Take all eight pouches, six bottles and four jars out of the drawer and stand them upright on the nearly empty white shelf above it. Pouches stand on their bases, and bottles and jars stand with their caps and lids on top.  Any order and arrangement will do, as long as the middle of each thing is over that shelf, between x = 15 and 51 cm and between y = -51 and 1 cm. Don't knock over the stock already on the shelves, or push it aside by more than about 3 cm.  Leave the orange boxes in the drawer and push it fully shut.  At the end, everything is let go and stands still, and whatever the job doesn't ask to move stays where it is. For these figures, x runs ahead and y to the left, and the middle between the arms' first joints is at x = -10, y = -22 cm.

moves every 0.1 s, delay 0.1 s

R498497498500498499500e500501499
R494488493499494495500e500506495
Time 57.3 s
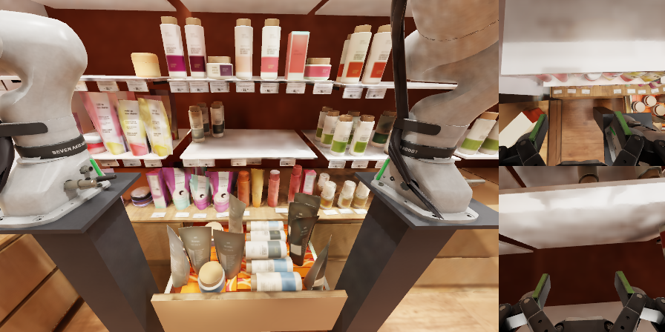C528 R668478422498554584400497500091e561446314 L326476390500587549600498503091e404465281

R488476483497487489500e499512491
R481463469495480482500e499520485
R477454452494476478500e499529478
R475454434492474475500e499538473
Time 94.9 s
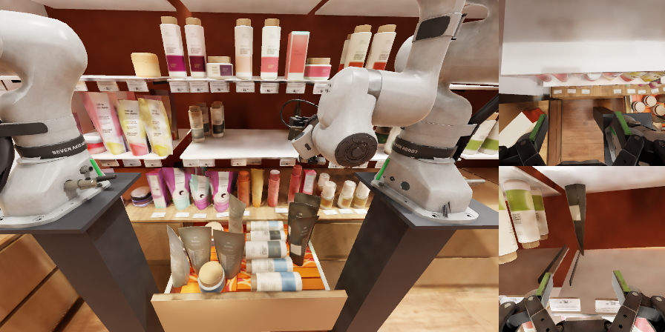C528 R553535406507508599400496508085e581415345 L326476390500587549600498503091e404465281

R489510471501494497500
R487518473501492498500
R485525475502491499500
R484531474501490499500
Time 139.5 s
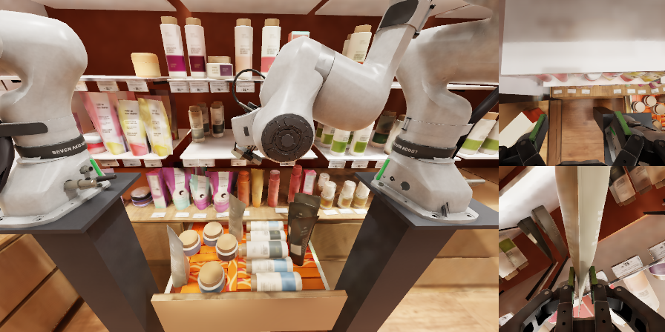C528 R514529393502512599414450507023e575420337 L326476390500587549600498503091e404465281

hold
hold
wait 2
R505500514
R508501529
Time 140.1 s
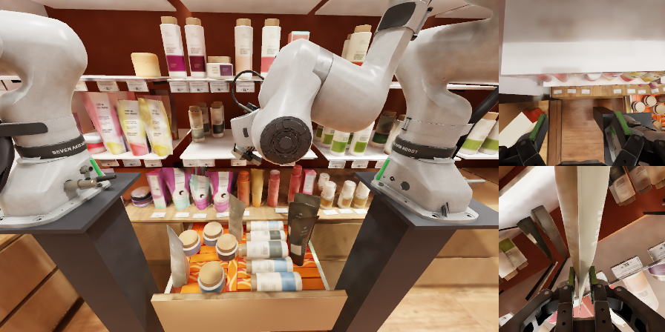C528 R514529394502511599414450508023e575420338 L326476390500587549600498503091e404465281

R509501531
R509503539
R509505543497499500490
R508505542496499501490
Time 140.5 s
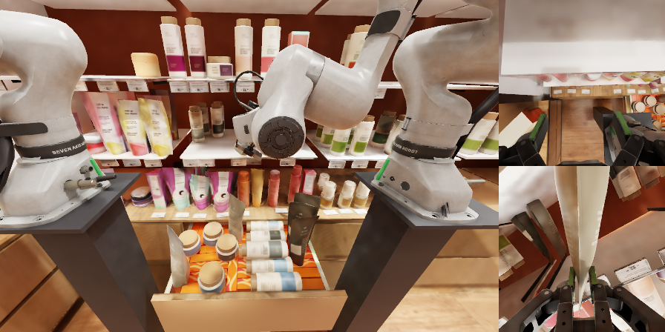C528 R515528404504508600413452507023e574420340 L326476390500587549600498503091e404465281

R508505543497499494490
R509504542498500486490
R508504541499500479490
R507504541500500476490
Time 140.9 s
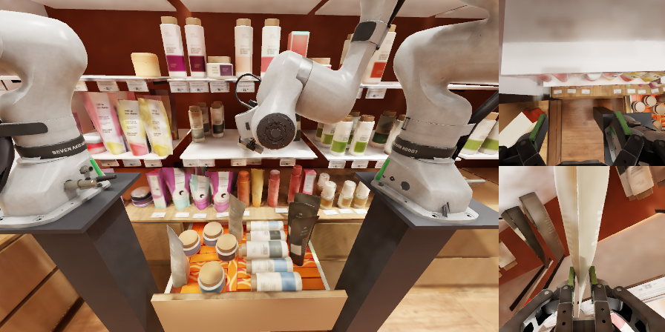C528 R517528417506506600408461508023e572420343 L326476390500587549600498503091e404465281

R506506541501500474490
R505508541501500473490
R504509544501500474490
R503509546501500475490
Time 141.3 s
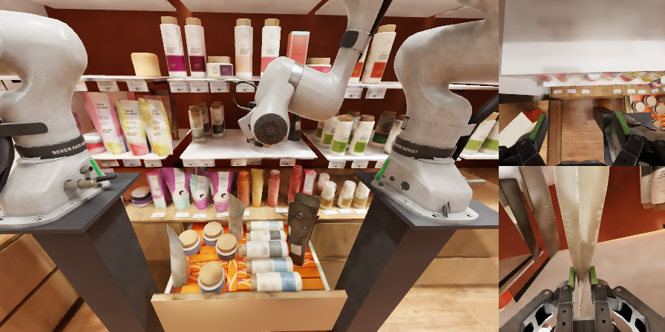C528 R519527429509501600402485509023e570422346 L326476390500587549600498503091e404465281

R502509550500500483490
R501509551499500490490
R501508547498499495490
R501508545497499497490
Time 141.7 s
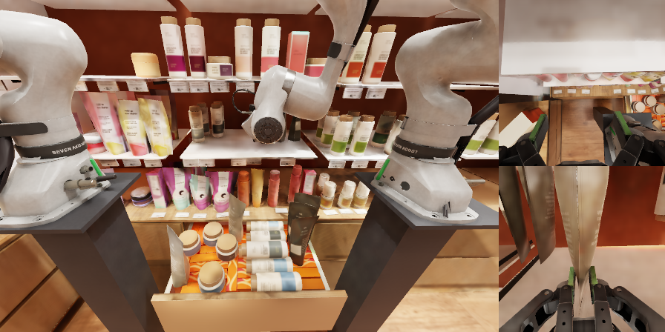C528 R520527443510498599401497510022e566424349 L326476390500587549600498503091e404465281

R502508541497499497490
R502508536497499498490
R501509531497499498490
R500509521497499498490
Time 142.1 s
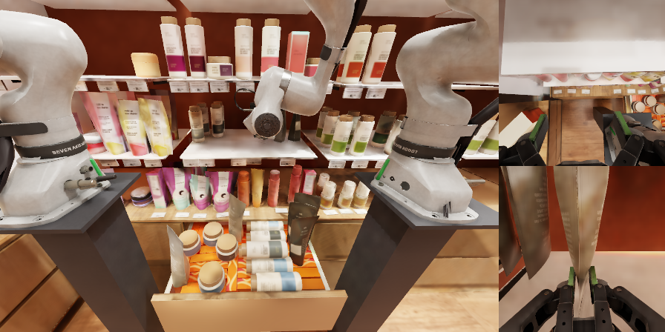C528 R521527454510497599401498510022e564425353 L326476390500587549600498503091e404465281

R500511517495499499490
R500513515493499499490
R500513515492498499490
R501512515492499499490
